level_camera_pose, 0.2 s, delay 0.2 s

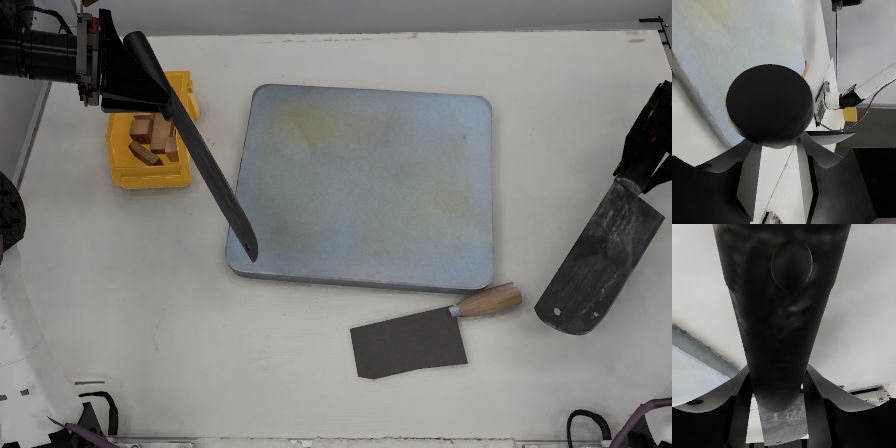R 391 622 371, -8 100 -4, 80 4 -60, 39. L -244 527 437, 92 37 16, 40 -87 -30, 31. Camera 736, -2 90 43, 100 3 0
R598656343492600496580504440039 L439632359592537516540413470031

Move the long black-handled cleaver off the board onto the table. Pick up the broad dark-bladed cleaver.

R602649344489599502588510454000 L439632360592536515539413470000
